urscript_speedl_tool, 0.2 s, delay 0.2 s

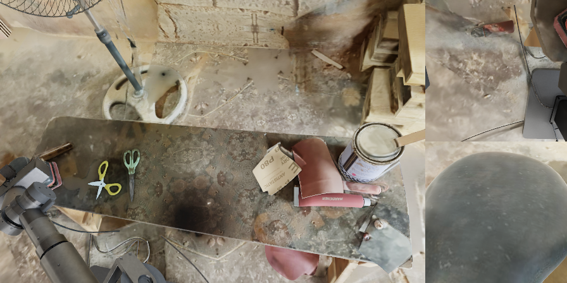R -694 632 292, -60 50 62, 72 0 70, 71. L -852 572 300, -1 100 0, 99 1 -15, 80. Camera 727, -16 87 46, 98 18 0

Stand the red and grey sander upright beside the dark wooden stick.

speedl(in_tool([0.028, -0.007, -0.042, 0.01, 0.00, -0.01]), a=5) # right
rq_move(0) # right
speedl(in_tool([0.000, 0.000, 0.000, 0.00, 0.00, 0.00]), a=5) # left
rq_move(0) # left
